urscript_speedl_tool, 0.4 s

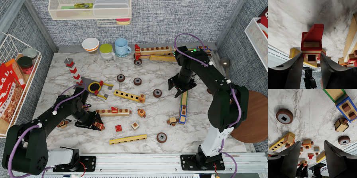R 194 727 440, 1 100 2, 50 1 -86, 49. L -198 812 290, 24 97 -5, 25 -1 97, 32. Camera 859, -2 84 54, 100 2 0

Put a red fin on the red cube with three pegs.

speedl(in_tool([0.000, 0.000, 0.000, 0.00, 0.00, 0.00]), a=5) # right
rq_move(106) # right
speedl(in_tool([0.005, 0.002, 0.017, -0.01, -0.01, -0.01]), a=5) # left
rq_move(255) # left
